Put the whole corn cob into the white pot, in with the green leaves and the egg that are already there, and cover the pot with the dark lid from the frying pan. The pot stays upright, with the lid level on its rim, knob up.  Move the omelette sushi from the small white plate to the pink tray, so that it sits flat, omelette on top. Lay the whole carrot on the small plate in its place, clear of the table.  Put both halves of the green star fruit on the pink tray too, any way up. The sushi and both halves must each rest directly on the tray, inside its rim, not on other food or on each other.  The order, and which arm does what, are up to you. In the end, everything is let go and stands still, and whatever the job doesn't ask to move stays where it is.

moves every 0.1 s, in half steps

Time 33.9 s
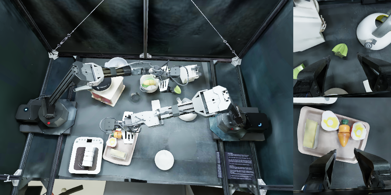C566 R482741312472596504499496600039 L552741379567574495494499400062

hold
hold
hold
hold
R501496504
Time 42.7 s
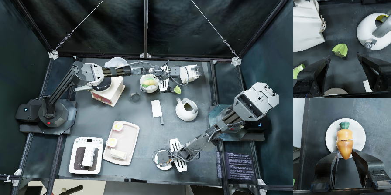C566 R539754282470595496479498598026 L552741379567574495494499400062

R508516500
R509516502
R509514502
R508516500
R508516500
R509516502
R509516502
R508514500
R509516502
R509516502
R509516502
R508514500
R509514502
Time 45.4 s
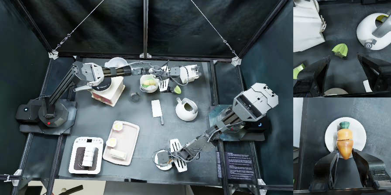C566 R539755282470595496479497598032 L552741379567574495494499400062

R506510500501500498508
R506510500
R508484500
R515458500
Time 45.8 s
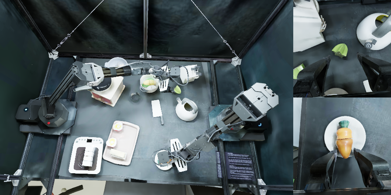C566 R540754283471596497480497598036 L552741379567574495494499400062

R515432502
R510420499
R514422521502498491510
R521428540502498485510
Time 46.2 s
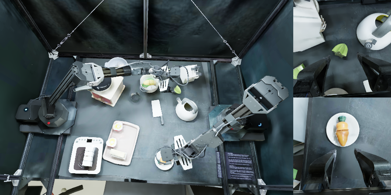C566 R545742285475597498477496597042 L552741379567574495494499400062

R531436572505500472519
R537440596508500461514
R537450594507500463507
R534456582505502472500
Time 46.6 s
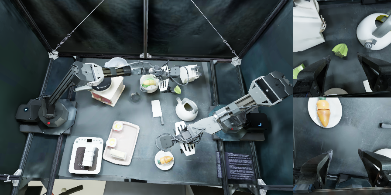C566 R552733301496600504475496597058 L552741379567574495494499400062

R523466558502502485500
R517474543502502491500
R506482521
R501490510
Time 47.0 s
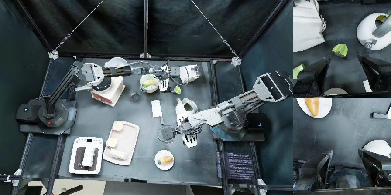C566 R555729308501600505476496597058 L552741379567574495494499400062

R497496503
R496498501
R496498501
R496498501
R496498501
R496498501
R496498501
R496498501
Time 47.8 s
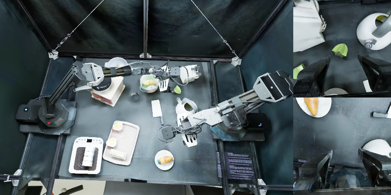C566 R555729308502600505476496597058 L552741379567574495494499400062

hold
R496498499
R496498499
R496498499
R496498499
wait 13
L496514509500514500500
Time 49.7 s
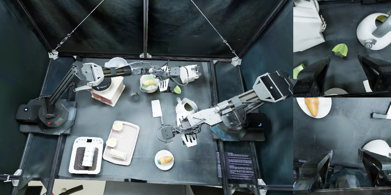C566 R555728308502600504476496597058 L552742378567574494492499400062

L491530515500526500500
L501540518498522501500
L515540519498512499500
L527540508
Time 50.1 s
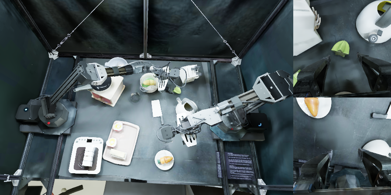C566 R555728308502600504476496597058 L552748380566574486480499402062

L534538495
L531526494
L527522491
L520508491
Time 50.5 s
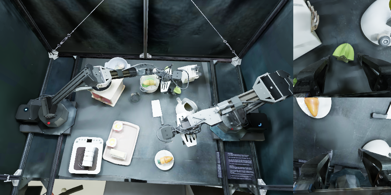C566 R555728308502600504476496597058 L556754380566574486480499402062

L512500489
L509494494
L506494492
L505496495
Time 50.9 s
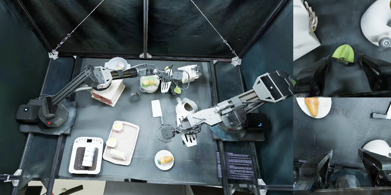C566 R555728308502600504476496597058 L557755380566574486479500402062

L505496495
L505494495
L505496495
L505496495
L504496493
L505496495
L505496495
L505496495
L505496495
L513496493
L518498489
L516496492500500500466
L509496496500500500466
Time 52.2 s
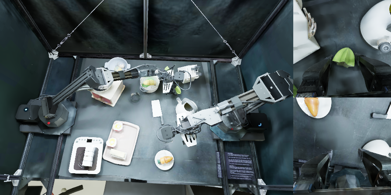C566 R555728308502600504476496597058 L559754379566574486479499402050

L502498499500500500479
L501500498500500500484
L500498500500500500485
L500498500500500500485
L502476499
L500456500
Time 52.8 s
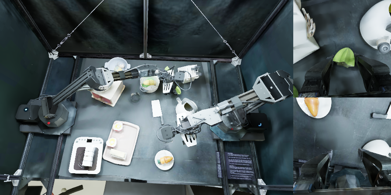C566 R555728308502600504476496597058 L559754379565574485479499402044

L480434493500504500490
L464412489501506498490
L436390477501512496490
L415386466501516498490
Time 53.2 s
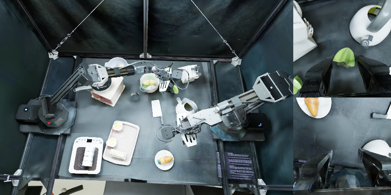C566 R555728308502600504476496597058 L551743374563575482473499404044

L400398448502522499490
L390414436501526502490
L390448417501532504490
L392474402501538504490
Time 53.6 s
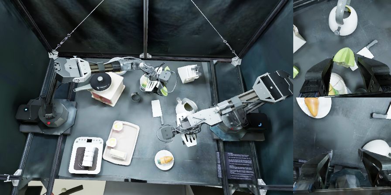C566 R555728308502600504476496597058 L534731363558576472457500410044

L393492391502544506490
L395498383502548506490
L393500383502546506490
L392500386502544506490
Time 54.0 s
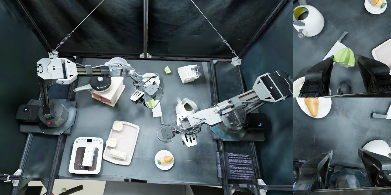C566 R555728308502600504476496597058 L516731343546579459433501426044

L392502388502540506490
L392506388502536506490
L398508392502528506490
L402514400502522506490
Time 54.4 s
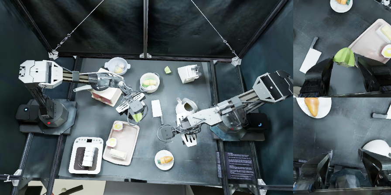C566 R555728308502600504476496597058 L500731326536581453420501440044

L419524420499514504490
L431534435499510502490
L455538460499506502490
L469538477
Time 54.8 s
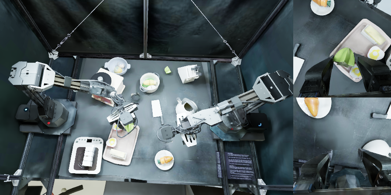C566 R555728308502600504476496597058 L490735314532581451416501446044

L479530491
L484522496
L486518495
L487516497
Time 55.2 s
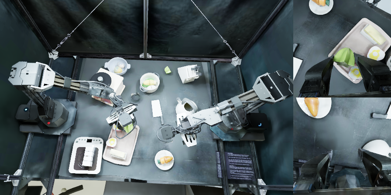C566 R555728308502600504476496597058 L489736313533581451416502446044

L487516497
L486514495
L487516497
L487516497
L487516497
L486514495
L487514497
L487514497
L489514497
L488532493
L487550489
L487568489500502506490
L485572489500502508490
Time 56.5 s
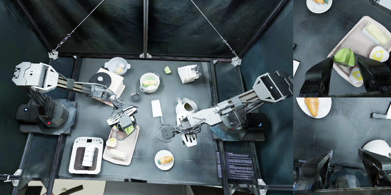C566 R555728308502600504476496597058 L489742312533580451415503447044

L484574494500500508490
L484572496498500507490
L484564496498498507490
L483556498498498507490
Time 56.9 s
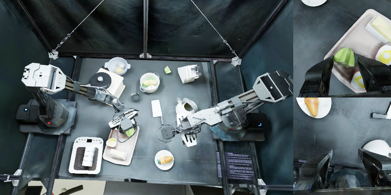C566 R555728308502600504476496597058 L490750312533580451415503447044

L483540498498498509490
L481528497498500509490
L483520498500500506490
L483520498500500506490
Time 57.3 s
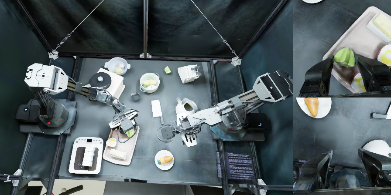C566 R555728308502600504476496597058 L490752312533581451415502447044

L481520499500500506490
L481520497500500506490
L481520497498500509490
L481520497498500509490
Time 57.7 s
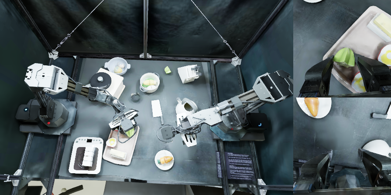C566 R555728308502600504476496597058 L490753312533581451416503446044

L483518496500500506490
L483518496500500506490
L483518498498500507490
L483518496498500507490
L481518497498500507490
L483518498500500506490
L481524499500502506490
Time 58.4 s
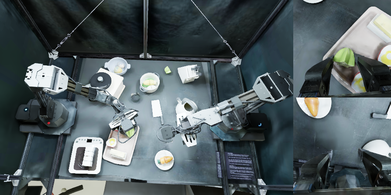C566 R555728308502600504476496597058 L490753312534580451416503446044

L481530497500502506490
L481528497498500509515
L481524497498500509515
L481520497498500507511
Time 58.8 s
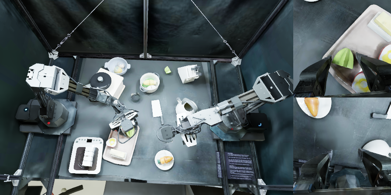C566 R555728308502600504476496597058 L490754312533581451415503447056

L481520499498500507500
L481520499500500506500
L481518499500500508500
L479494506500500508500
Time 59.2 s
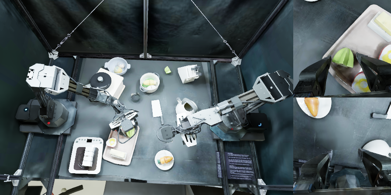C566 R555728308502600504476496597058 L489754312533581451415502447058

L474468511498500507500
L475446517
L478438520
L475424529503494505500
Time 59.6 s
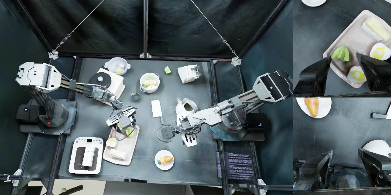C566 R555728308502600504476496597058 L486744314531581451415500447058

L472410536506490507500
L459404564510482506500
L445410589512474507500
L432420613516462512493
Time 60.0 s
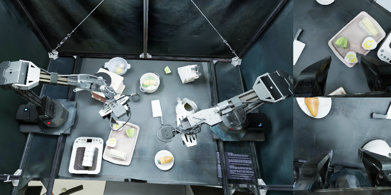C566 R555728308502600504476496597058 L481729322534584457421501439058

L421436618518456520493
L415446619519450526492
L415446617520446528495
L420440620517448527500
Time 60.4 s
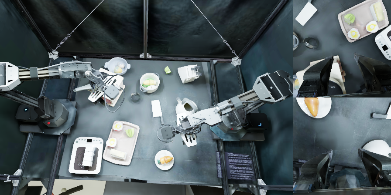C566 R555728308502600504476496597058 L468717343532592477443500418048

L424436621515452525500
L427440616509460520500
L429444607506468517500
L439462592504478514500
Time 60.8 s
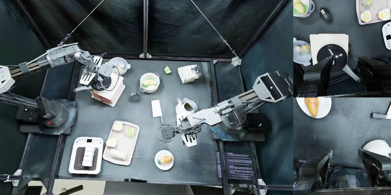C566 R555728308502600504476496597058 L454704365525597492466501406047

L449478582503484510500
L465504557500490508500
L477524537498492507500
L490526519497496505500
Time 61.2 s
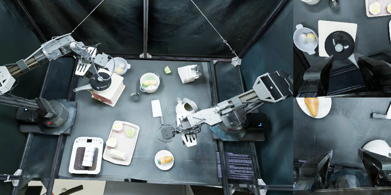C566 R555728308502600504476496597058 L448702374524597495472502404047

L494524510497498505500
L495522503495500505500
L495522503496500507500
L495522503495498505500
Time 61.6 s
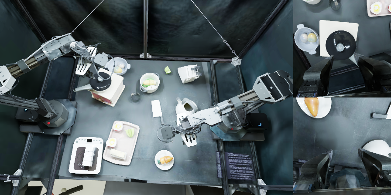C566 R555728308502600504476496597058 L448703375524597496472503404047

L494522502495498505500
L494520502495498505500
L494520502495498505500
L494520502495498505500
L494520502495498505500
L494520502495498505500
L494520502495498505500
L494520502495498505500
L496516501497500505500
L496514501497500505500
L496514501497500505500
L498514501
L498514501
L498512501
L498514501
L496514501
L498512501
L498512501
L498512501
L498512501
L498512501
L500528506
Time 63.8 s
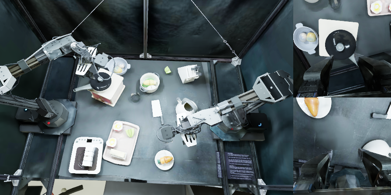C566 R555728308502600504476496597058 L448704375523597495472502404047

L504544514
L505556513
L506562509
L507564502
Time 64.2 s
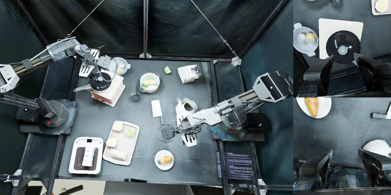C566 R555728308502600504476496597058 L449710377523597496472502404047

L506562498
L505556495
L504548493
L502532493
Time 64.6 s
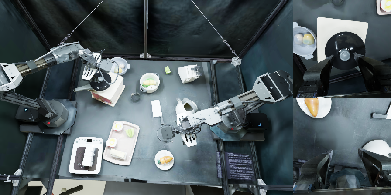C566 R555728308502600504476496597058 L450718377523597496473502404047

L502522493
L500516492
L500514492
L500512492
L498512492
L500512492
L498512494
L498514492
L498514492
L498512494
L498512494
L498512494
L500512492
L498512494
L498512494
L500510494
L503506495
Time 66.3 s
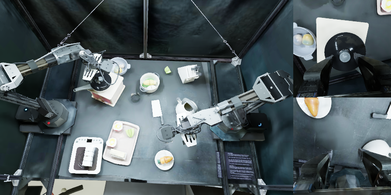C566 R555728308502600504476496597058 L450719377522597496473502404047

L503504495
L503506495
L503506497
L506504498
L503504497
L506502498
L504504499
L504504499
L506504498
L504504499
L503504497
L506502498
L504504499
L506504498
L506502498
L506504498
L506504498
L504504499498500501495
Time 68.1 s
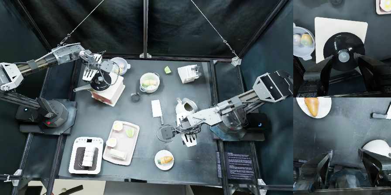C566 R555728308502600504476496597058 L450719377522597495473501404047

L504502499498500501495
L504502499498500501490
L504502499498500501490
L504500499499500502490
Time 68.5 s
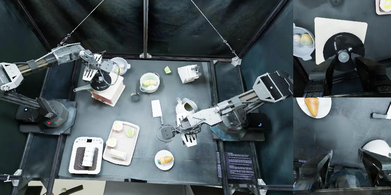C566 R555728308502600504476496597058 L450719376522597495473501404034

L504500499499500502490
L504500501498500501490
L506502498498502501490
L506488500500502500490
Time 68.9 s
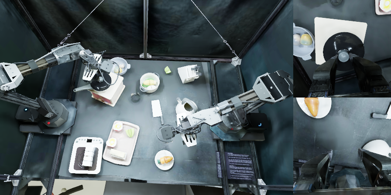C566 R555728308502600504476496597058 L450719376522597494473500404025

L504474501498502501495
L504468501500500500495
L504466501500500500495
L504476501500500500505
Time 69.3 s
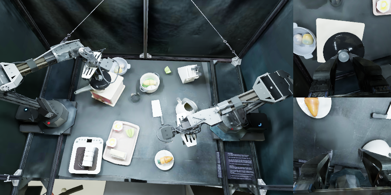C566 R555728308502600504476496597058 L450714376521598494473500404025

L504486501
L504494501
L502496501
L502496501
L504496501
L504496501
L504496501
L504496499
L504496501
L504498501
L504496501
L504496501
L511480501
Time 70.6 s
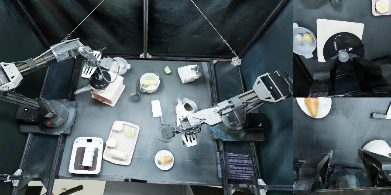C566 R555728308502600504476496597058 L450713376521598493473499404025

L516462504502498499500
L546466509502494499500
L573474512500490500500
L606494518500482500500
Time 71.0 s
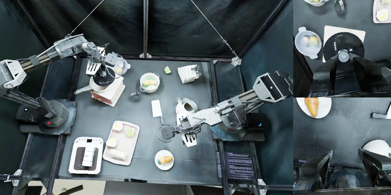C566 R555728308502600504476496597058 L459708378522598495479500402025

L625506521500474500500
L637512524500466500500
L639512526500460500500
L633512525502460499500
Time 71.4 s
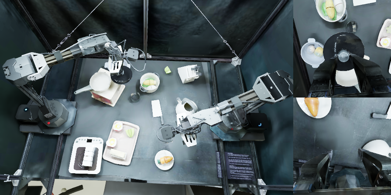C566 R555728308502600504476496597058 L481709383522598499503499400025

L626512523502464499500
L606526518502474499500
L586544515502480499500
L558556510502486499500
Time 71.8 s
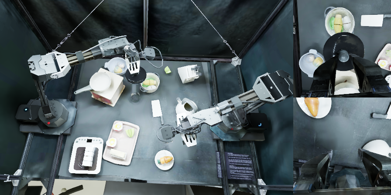C566 R555728308502600504476496597058 L498716386520598503520498402025

L539562508504490499500
L522548505504494499500
L513542501
L503528495
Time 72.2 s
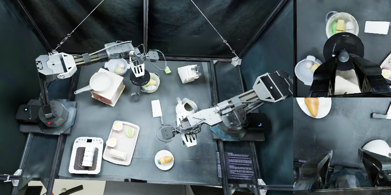C566 R555728308502600504476496597058 L502723387521598505524500403025

L499516496
L499508496
L499506496
L500506494
L499506496
L499504496
L499504496
L499504496
L499504496
L498506494
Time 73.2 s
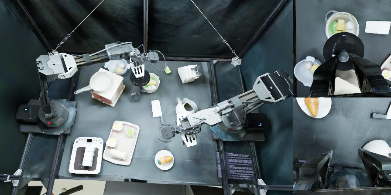C566 R555728308502600504476496597058 L502724387521598505524500403025

L499504496
L499504498
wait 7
L522506507
L544510511
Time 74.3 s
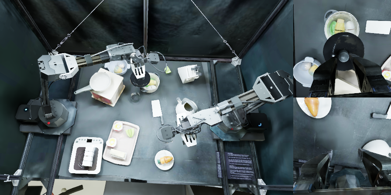C566 R555728308502600504476496597058 L503727387520598505524500403025

L562514517
L569516517
L558528516
L549538512
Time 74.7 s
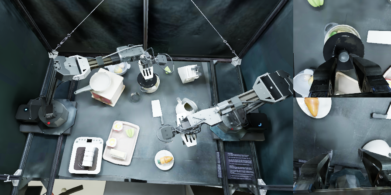C566 R555728308502600504476496597058 L513733389519598504524500403025

L531536508
L519528508
L512514505
L505508503
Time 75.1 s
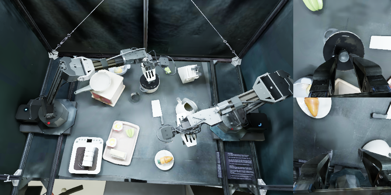C566 R555728308502600504476496597058 L516738390520598505524500403025

L502504501
L501504502
hold
hold
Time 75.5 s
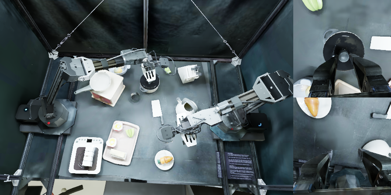C566 R555728308502600504476496597058 L516739390521598505524500403025

L501496502
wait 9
L498498501499498498518
L498500501499498498518
L500496500499498498511
